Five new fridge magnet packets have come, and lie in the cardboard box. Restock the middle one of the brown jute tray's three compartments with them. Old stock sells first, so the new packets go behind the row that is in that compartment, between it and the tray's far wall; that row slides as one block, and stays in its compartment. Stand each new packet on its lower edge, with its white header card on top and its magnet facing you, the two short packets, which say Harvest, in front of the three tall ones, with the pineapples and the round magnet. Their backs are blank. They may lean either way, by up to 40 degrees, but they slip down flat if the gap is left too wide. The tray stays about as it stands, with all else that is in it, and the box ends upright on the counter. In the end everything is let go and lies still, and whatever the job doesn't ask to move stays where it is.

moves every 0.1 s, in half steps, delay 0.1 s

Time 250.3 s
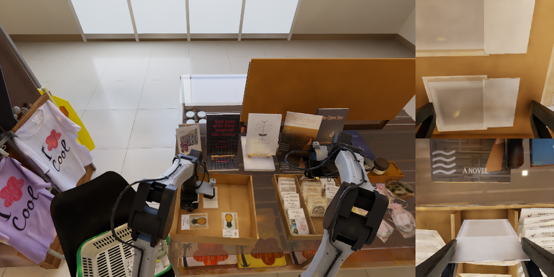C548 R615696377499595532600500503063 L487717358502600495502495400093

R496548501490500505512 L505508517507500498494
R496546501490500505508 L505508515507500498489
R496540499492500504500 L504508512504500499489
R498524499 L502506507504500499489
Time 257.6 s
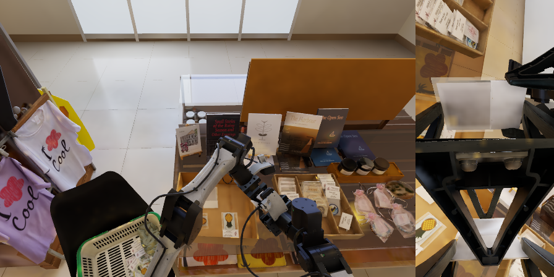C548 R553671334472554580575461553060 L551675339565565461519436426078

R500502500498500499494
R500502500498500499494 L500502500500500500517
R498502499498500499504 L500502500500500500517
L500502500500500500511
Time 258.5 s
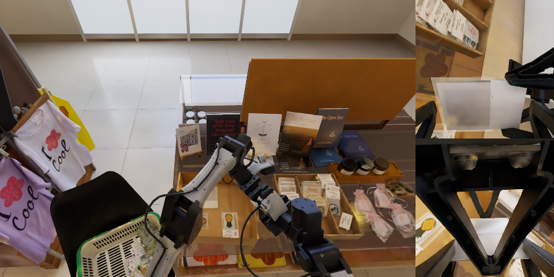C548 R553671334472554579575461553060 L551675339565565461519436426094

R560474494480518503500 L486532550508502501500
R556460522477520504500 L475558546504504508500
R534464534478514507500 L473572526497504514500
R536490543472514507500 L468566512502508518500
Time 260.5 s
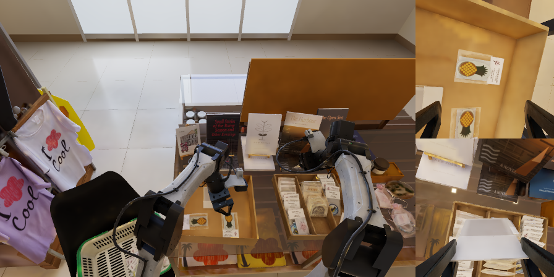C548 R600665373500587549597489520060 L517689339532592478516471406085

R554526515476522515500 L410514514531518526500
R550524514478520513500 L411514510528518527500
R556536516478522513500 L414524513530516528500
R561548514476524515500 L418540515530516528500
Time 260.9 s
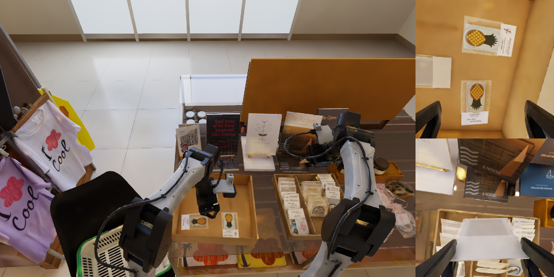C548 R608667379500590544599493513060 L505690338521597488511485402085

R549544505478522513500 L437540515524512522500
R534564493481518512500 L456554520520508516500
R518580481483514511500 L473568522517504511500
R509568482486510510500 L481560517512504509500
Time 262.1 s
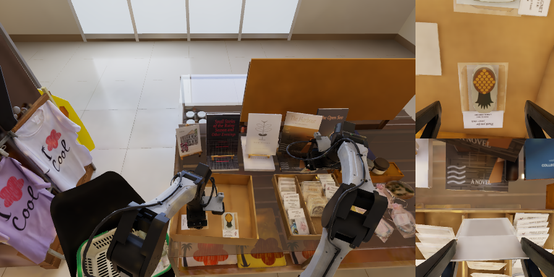C548 R613686380499594533600499506060 L497708336513599498507497400085

R510504489499506502500 L495530507
R510502489499506502500 L495534502
R509506488499506502500 L494538500498498506500
R509506486499506502500 L494540498498500506500
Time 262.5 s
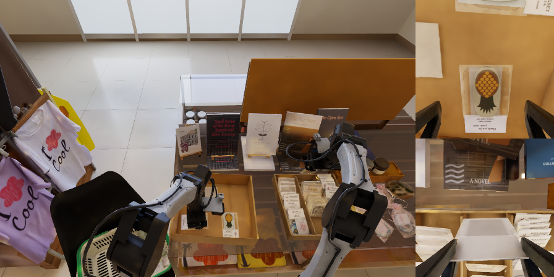C548 R614687379499595533600499506060 L497710337513599500507499400085

R509504486499506502500 L494538500498500506500
R510496489501506503500 L494536498497500508500
R510492491501506503500 L496530501497498508500
R510490489501506503500 L494530500497498508500
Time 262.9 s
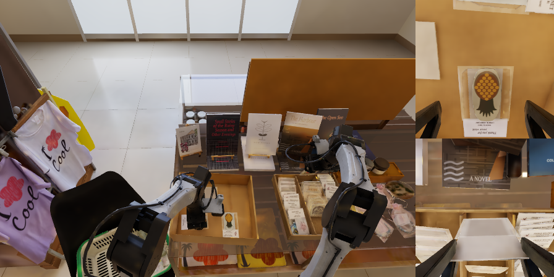C548 R614688379499595532600499505060 L497711337513599501507500400085

R509492488501506503500 L494530498495500507500
R509492488501506503500 L492530497495500507500
R508490490501506503500 L493526495495500507500
R502488494 L495520496496500505500
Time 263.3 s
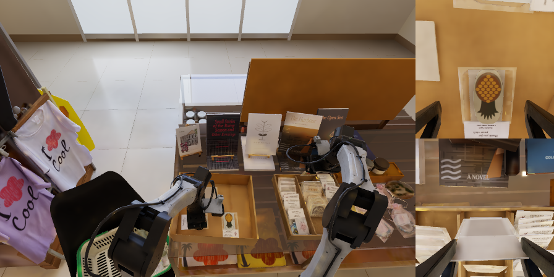C548 R615689378499595532600500503060 L496714337511599499507498400085

R497488497 L498510499
R494492498
R496498499
R496504501
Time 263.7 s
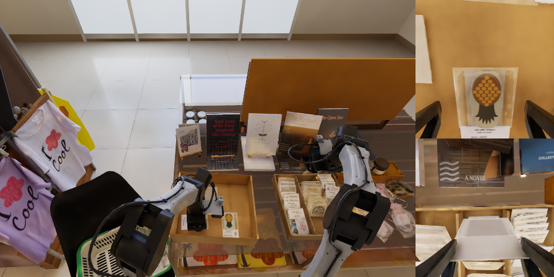C548 R615687378500594534600500502060 L496715337510599499507498400085

R496506501
R496506501
R496506501
R496506499
R496506499
R498506499
R498506499
R498506499
R498506499
R499506497
R499506497
R499504497
R499504497
R501504498
R500518500 L503504499
R499530502496500501500 L504508495
R499542502493500502500 L504518495
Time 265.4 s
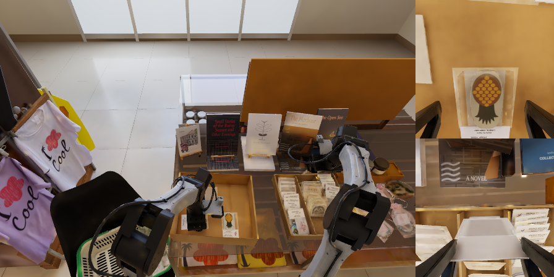C548 R615688377499595532600501502060 L496715337510599499507498400085

R502546507 L503528497
R505556510494500500500 L502526494
R506562513494500500500 L503518497
R507560515 L503508499
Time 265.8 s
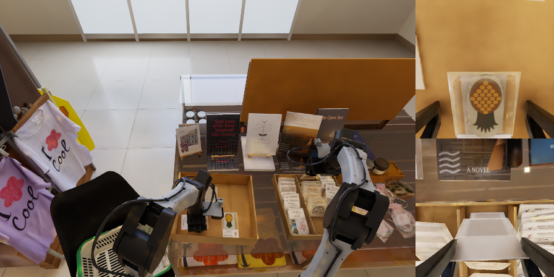C548 R614694377497596528600503502060 L496717336510599498507497400084

R507556511 L503508497
R507546509 L503508499
R509538510504500495500 L503508497
R507530509 L503508497
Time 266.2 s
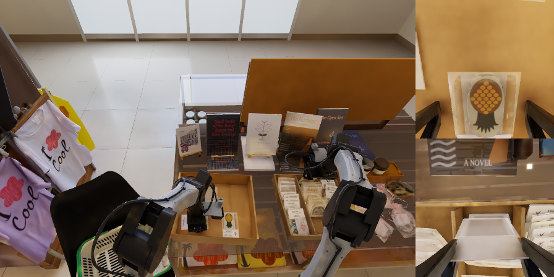C548 R614700376496596528600503502060 L496717336510599498507497400084

R508528507 L501508496
R508520507 L501508496
R508514507 L502508494
R509512510502500494514 L502508494500500500494
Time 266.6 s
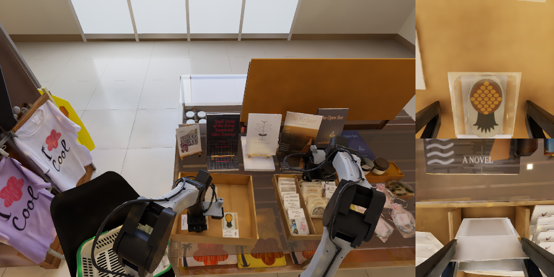C548 R614701376496596528600503502062 L496718337510599499507498400083

R509512510502500494512 L502508494500500500494
R509510510502500494508 L502506494500500500489
R509510510 L503506492500502500489
R508510507 L501506492498502499489
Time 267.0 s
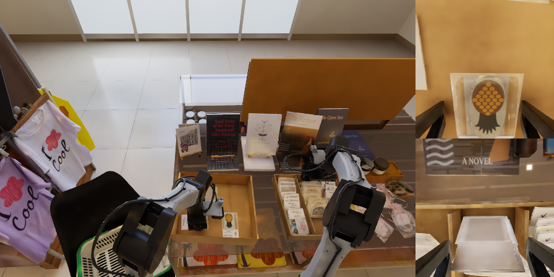C548 R614701377497596529600503502072 L496718337510599499507499400070

R507510505 L500506494498500499489
R504510501 L498506493498500499489
R502508501 L499506496500500500489
R500504500 L498506495499500502489
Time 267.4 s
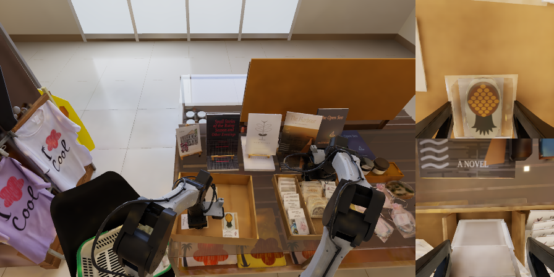C548 R616702377499596529600501502072 L497718337511599499507499400060

R498502499 L498506495499500502494
L498506495499500502494
R497468497506500502500 L506464506499500502494
R498436495512500502500 L513422516499500502504
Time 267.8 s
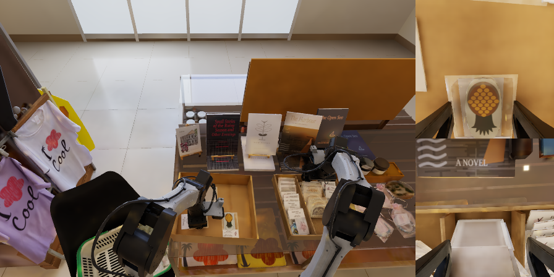C548 R616703377499596529600501502072 L497718337510599499507498400060

R492406493518504502500 L516380521
R484376490525510503500 L515354518
R472370490528518504500 L505362498496496501500
R461384490527526508500 L498374482494492500500
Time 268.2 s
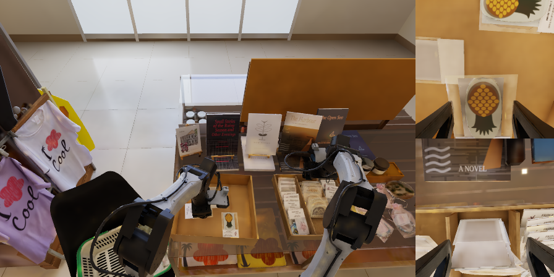C548 R615692376501593536600500497072 L502700343512599502508501400060

R456412492524528511500 L498384476494490500500
R449422500525532513500 L512400490497478490500
R450418503529538513500 L528412504500466483500
R452406504533544514516 L538432514501458475500
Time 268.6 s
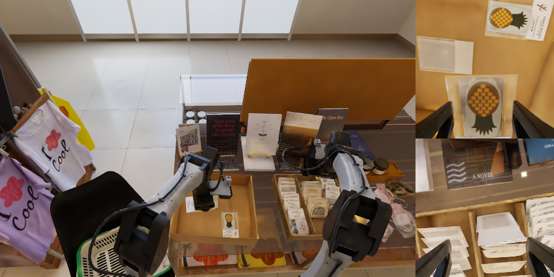C548 R607688375501592540599505486072 L503691344513599502516500401060

R454396503538546514516 L545446523502454471500
R459396502541548515509 L551454529501452468500
R460402498541548517500 L560456541504452465500
R463406497540546519500 L566454552503452463500
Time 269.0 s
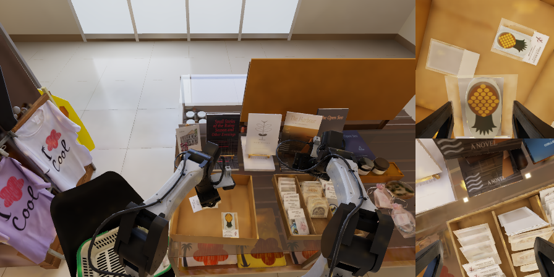C548 R598680374503587550594515468088 L508687347523597505537496407060

R465408498541546521500 L569460555502452460500
R466410494542544524500 L569460555500452460500
R467410492542544524500 L568458553500454460500
R467408490544542527500 L569450555499454457500
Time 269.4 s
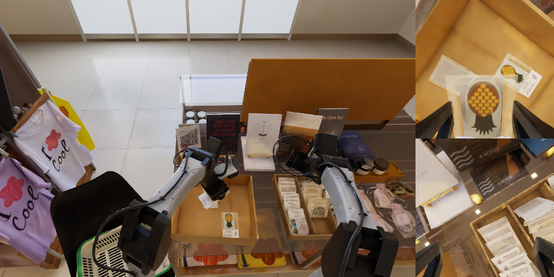C548 R590673371505580560582531452088 L517685354536593511559486421060

R467408490544540527500 L571446558499456457500
R471410487543540528500 L571444558497456454500
R471412487544538531500 L569442555496458454500
R473416486543536533500 L570438553494460453500
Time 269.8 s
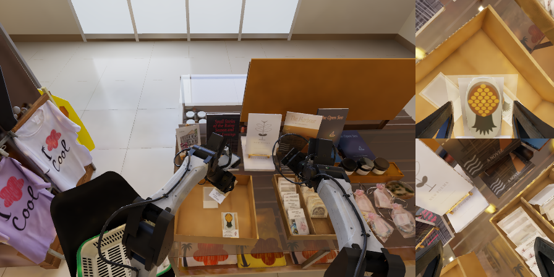C548 R584668369506573568570545445088 L523683359546587515571474434060

R474418484543536535500 L570434553494462453500
R475418482544534537500 L570432553493464450500
R475418480544532537500 L569430551491464450500
R476418478543530539500 L567428550489466449500
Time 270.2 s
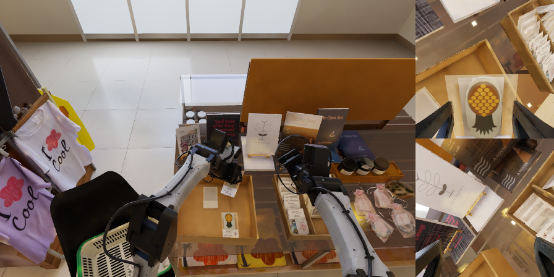C548 R578663365505565576553562443088 L531679364557580519576457452060

R478418479543530539500 L568424548487468448500
R478422477543528541500 L568420546487470448500
R479424475542526543500 L567416544485472448500
R482426474542526543500 L563414542483474447500
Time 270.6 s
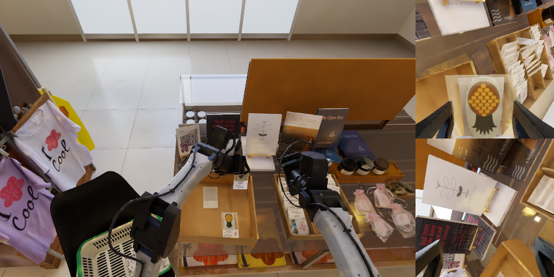C548 R573659360503555583531579447088 L539674370569569522572436474060

R482426474541524545500 L562412540483476447500
R482426472541522545500 L561410537481480448500
R484428473540522547500 L560408535481482448500
R487430472540520549500 L559406532479484448500
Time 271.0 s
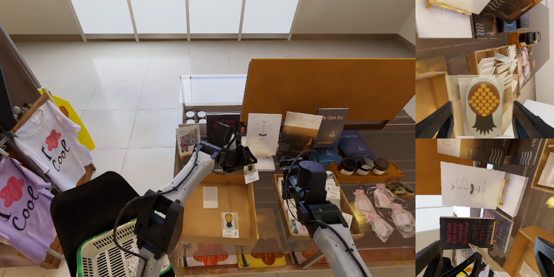C548 R568655356501546589510588454088 L546669374579557523560420494060

R487432472540518549500 L556406527477486447500
R486434474539518550500 L555404524476488449500
R485434476539516550500 L554402522476492449500
R481440506534514540500 L549402518477494451500
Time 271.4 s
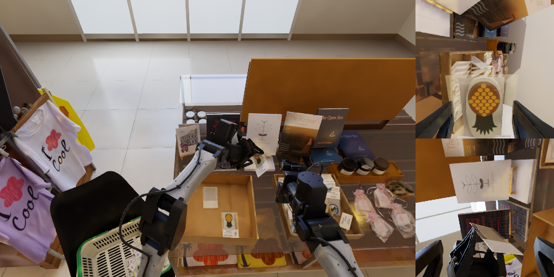C548 R565653352498537593488592463088 L553663377587545522543411514060

R481444529530512530500 L542406513480498456500
R480448544526508522500 L535414510485500460500
R488454545522508515500 L527424508494502470500
R496450539522506510500 L517436506502502477500
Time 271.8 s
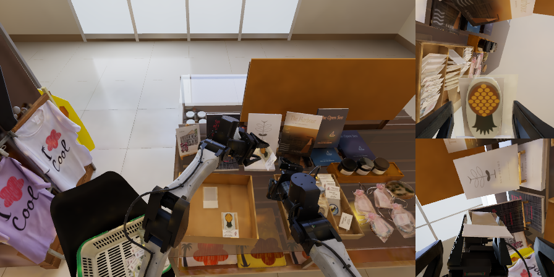C548 R561655357498535594480591465088 L556658378591536519531409527060

R501438532524506509500 L513444505508504484500
R503432522525504507500 L511446504513504488500
R503436522523504506500 L511448500515506488500
R502436524521504506500 L512444496517508489500
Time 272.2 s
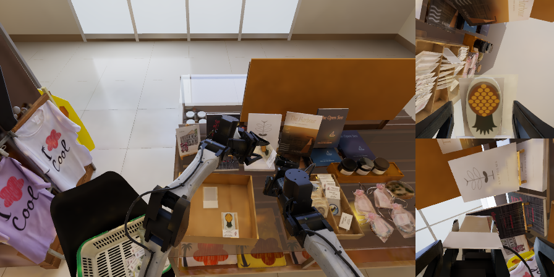C548 R561655361499533594478592467088 L556657380591535522528409530060

R501438526521502506500 L513448494515508488500
R501444526517502506500 L512456490512510491500
R501454526515502505500 L512466483507512492500
R501460522513502505500 L515474478505512493500
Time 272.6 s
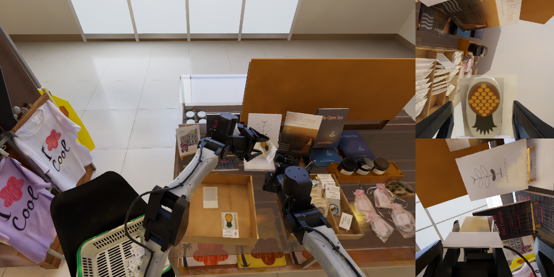C548 R560653364499530595477593471088 L556654383591532525526407527060

R501462515511502504500 L517476472505514493500
R502460511511502504500 L518474468505516493500
R503460510511502504500 L519476466505516493500
R505462508511502504500 L519476466502516494500
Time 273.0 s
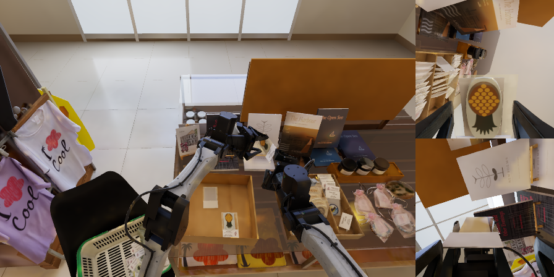C548 R560653364499529596477593471088 L555654383591532526525407526060

R505462508509502503500 L519476466502516494500
R504462508509502503500 L519476466502516494500
R502462507509502503500 L519476466502516494500
R504462508509502503500 L519478466502516494500
R504462508509502503500 L519476466502516494500
R504462508509502503494 L519476466502516494500
R504462508509502503494 L519476466502516494500
R504464508509502503489 L519478466502516494500
R504466508509502503489 L517478466502516494500
R502470505508500503489 L516478468502516494500
